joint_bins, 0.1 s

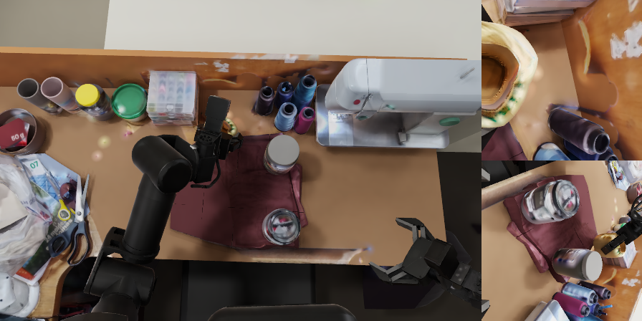R joints 16 -122 61 -135 -43 -37 -10, 191 -270 217, 43 63 -65, 82 -57 0, 107. L joints -16 12 -17 -111 51 81 39, 467 93 114, 55 -15 -82, -27 -96 0, 81. Camera 195 38 993, 22 0 -98, 2 -100 0

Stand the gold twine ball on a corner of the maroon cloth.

128 128 128 128 128 128 128 255 137 138 132 119 132 125 124 100
